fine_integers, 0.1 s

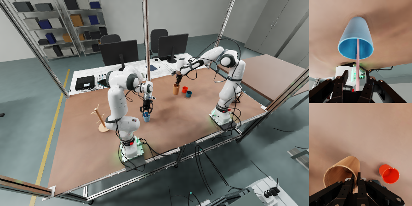R 495 -245 178, -1 0 -100, 54 -84 0, 9. L 182 301 142, -61 34 -71, -50 -87 1, 48. Camera -558 478 1093, 66 -25 -71, -35 -94 0
49531,-24458,17816,30145,8840,-85,907,18196,30146,14217,-26519,7083,10880,4785

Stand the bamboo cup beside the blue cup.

49808,-24203,17766,30198,8854,34,5,18232,30027,14228,-26514,7062,10937,4788
